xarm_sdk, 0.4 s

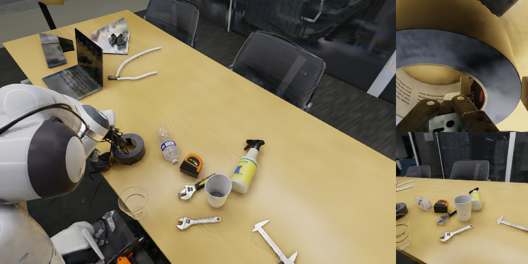R 352 485 34, 42 8 -90, -19 98 0, 45. Camera 182 -212 805, 43 51 -75, 76 -65 0
arm.set_servo_cartesian([351.8, 485.0, 34.1, 179.7, 25.2, -169.3])
arm.set_gripper_position(448)

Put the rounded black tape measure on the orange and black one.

arm.set_servo_cartesian([324.2, 475.4, 72.0, 180.1, 21.1, -169.7])
arm.set_gripper_position(446)
